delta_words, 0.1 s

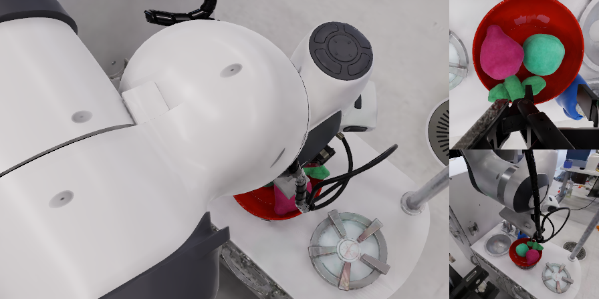R 92 884 326, -8 99 7, -67 -11 73, 51. Camera 1036, 0 94 33, 100 0 0

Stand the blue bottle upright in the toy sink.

R left 5 up 19 away 30 tipnear 4 cw 2 tipright 4 open 1
